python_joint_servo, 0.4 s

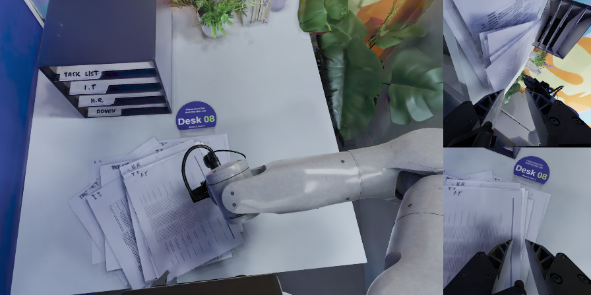R joints -30 -52 -9 -124 121 15 -75, 295 -19 91, 33 12 -94, 34 -94 0, 21. L joints 171 -70 -80 -114 -102 15 -39, 81 96 102, 86 -43 -28, 42 30 86, 37. Camera 95 -14 853, 35 -4 -93, -10 -99 0
right.servo_j([-0.517, -0.904, -0.151, -2.170, 2.118, 0.265, -1.310])
right.gripper.move(0.021)
left.servo_j([2.991, -1.215, -1.394, -1.986, -1.785, 0.256, -0.687])
left.gripper.move(0.037)

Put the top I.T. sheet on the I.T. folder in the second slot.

right.servo_j([-0.515, -0.921, -0.222, -2.126, 2.080, 0.228, -1.255])
right.gripper.move(0.020)
left.gripper.move(0.036)
